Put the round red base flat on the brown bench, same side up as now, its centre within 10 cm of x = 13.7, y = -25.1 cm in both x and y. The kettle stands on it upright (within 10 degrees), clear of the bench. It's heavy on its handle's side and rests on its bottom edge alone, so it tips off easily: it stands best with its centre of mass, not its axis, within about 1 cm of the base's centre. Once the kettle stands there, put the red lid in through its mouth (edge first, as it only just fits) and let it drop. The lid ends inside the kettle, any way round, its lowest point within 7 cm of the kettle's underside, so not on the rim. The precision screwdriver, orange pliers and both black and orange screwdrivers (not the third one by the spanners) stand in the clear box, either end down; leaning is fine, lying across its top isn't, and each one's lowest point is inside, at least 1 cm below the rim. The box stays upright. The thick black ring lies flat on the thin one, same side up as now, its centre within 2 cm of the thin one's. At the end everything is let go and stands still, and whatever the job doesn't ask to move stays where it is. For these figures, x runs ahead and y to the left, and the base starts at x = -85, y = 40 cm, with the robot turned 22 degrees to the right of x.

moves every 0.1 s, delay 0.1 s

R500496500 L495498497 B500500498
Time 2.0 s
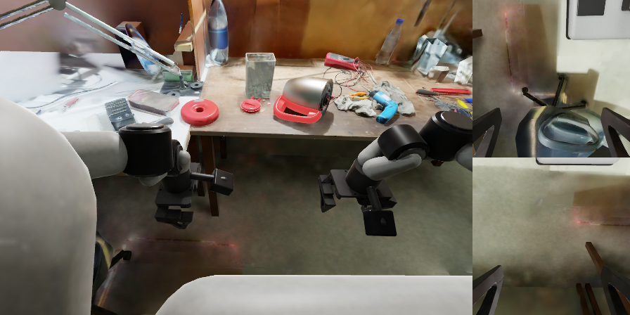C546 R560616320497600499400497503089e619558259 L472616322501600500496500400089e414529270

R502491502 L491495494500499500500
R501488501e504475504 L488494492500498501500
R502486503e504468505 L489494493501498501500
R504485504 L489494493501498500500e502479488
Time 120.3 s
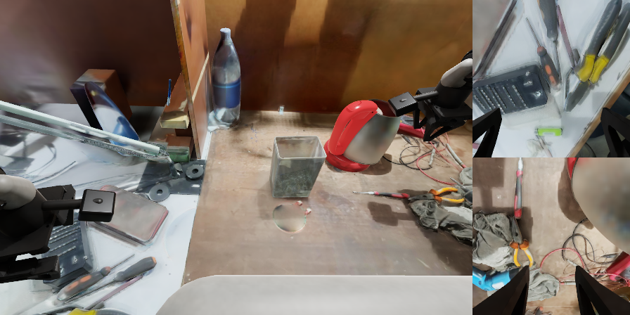C546 R616593360509599506498494600042e606508273 L429596290495600499526500403089e427508209

R501512489500502509500
R502512489500503508500
R503512489499503508500
R502513491499503508495
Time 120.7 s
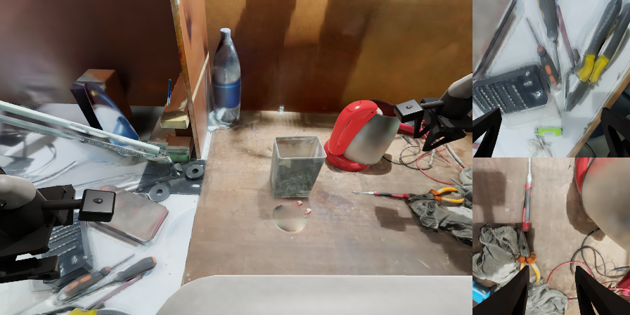C546 R615597356498600505501495600042e608509271 L429596290495600499526500403089e427508209

R502514492500503508495
R503515492500503508500
R503514492500503508500
R503514492500503508500
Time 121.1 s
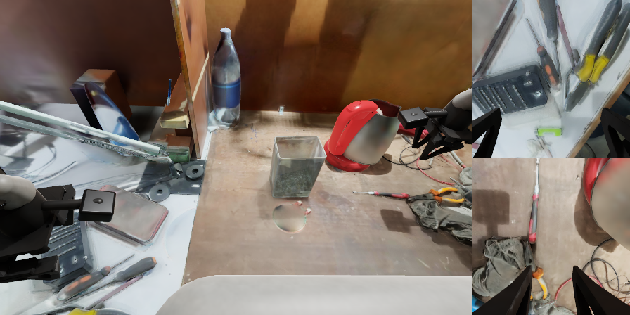C546 R615602353488599505503496600037e610512270 L429596290495600499526500403089e427508209

R502509494500502506500
R503509495500503506500
R501510497500503507500
R502513495500503507500
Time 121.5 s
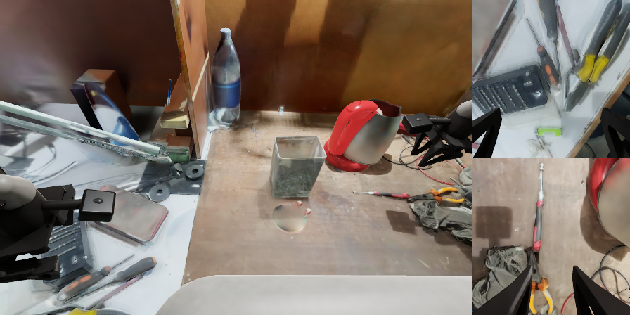C546 R616606351479598505505496600037e611515271 L429596290495600499526500403089e427508209

R502513494499503506500
R501510495500503506500
R501508497500503505500
R501508497500502504500
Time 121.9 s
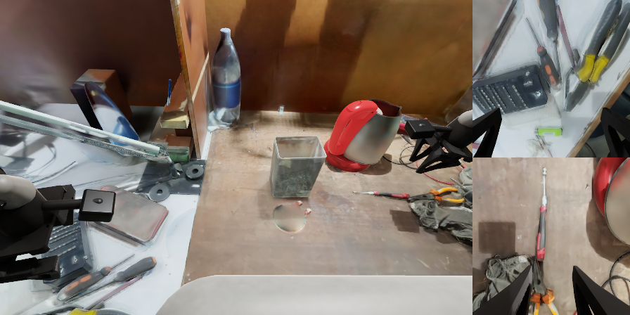C546 R616611350472596504508498600037e612518271 L429596290495600499526500403089e427508209

R502507497500502504495
R500506497500502505495
R501506497500502504500
R502506496500502504500
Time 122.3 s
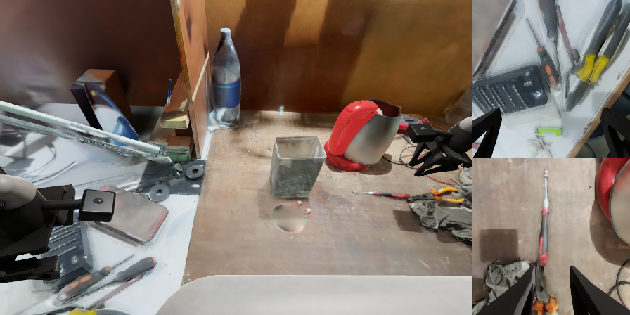C546 R616613349468594505509498600032e612520272 L429596290495600499526500403089e427508209

R501505497500502503500
R502504497500502503500
R502504497500502503500
R502504497500502503500
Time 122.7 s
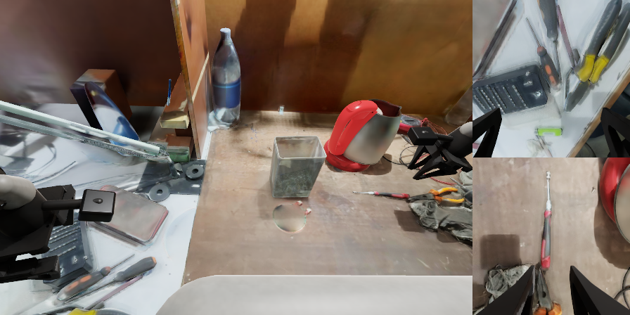C546 R616615348464593505510499599032e613522272 L429596290495600499526500403089e427508209

R501504496500502503500
R501504497500502504500
R503504497500502503500
R503504496499502503500
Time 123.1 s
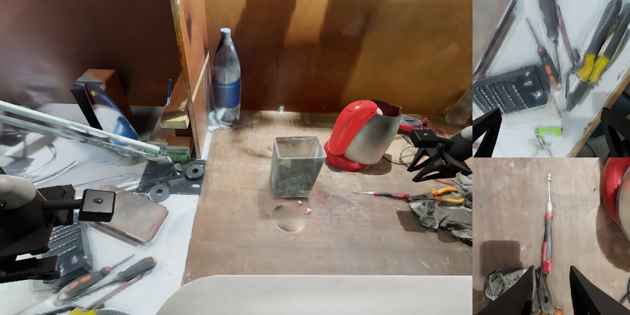C546 R616617347461592506512499599032e613523272 L429596290495600499526500403089e427508209

R500504496499501503500
R501504497500501503500
R500503498
R500501498
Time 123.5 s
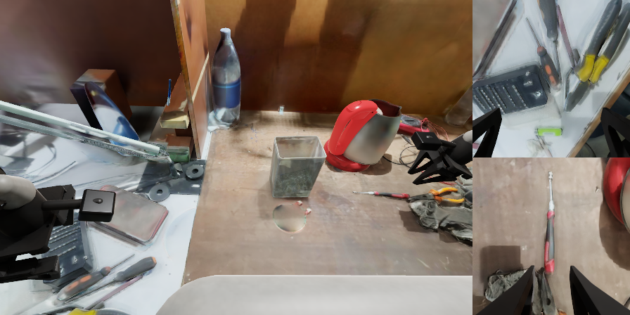C546 R617618346458591506512499599032e613525273 L429596290495600499526500403089e427508209

hold
hold
hold
R500505499
R501512499
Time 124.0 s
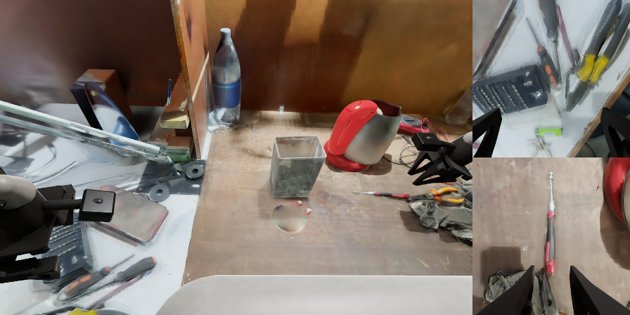C546 R617619346458590506513499599032e613525273 L429596290495600499526500403089e427508209

R501512499
R499513500
R498513502
R499516500
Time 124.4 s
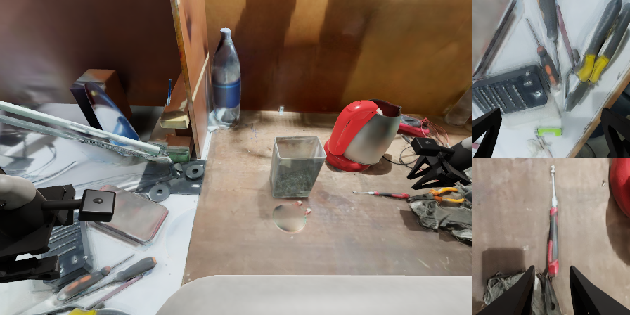C546 R617622346457590506514500599032e613527274 L429596290495600499526500403089e427508209

R500516499
R500514500
R500512501
R500510500
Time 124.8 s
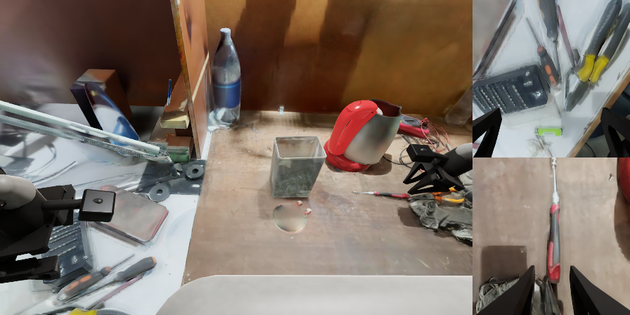C546 R618627345457590506514500599032e613530275 L429596290495600499526500403089e427508209

R500510500
R500510501
R499510501
R499509500
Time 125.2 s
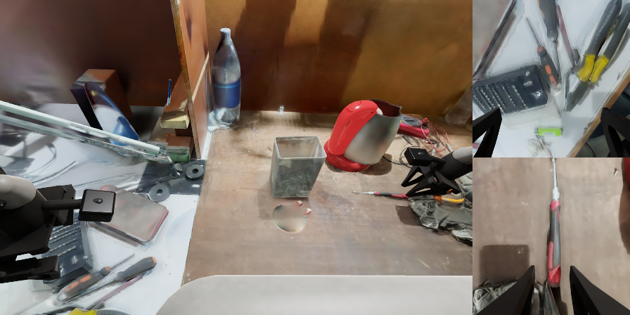C546 R618631345457590506514500599032e613533277 L429596290495600499526500403089e427508209

R499508500
R500507501
R500507500
R499506501
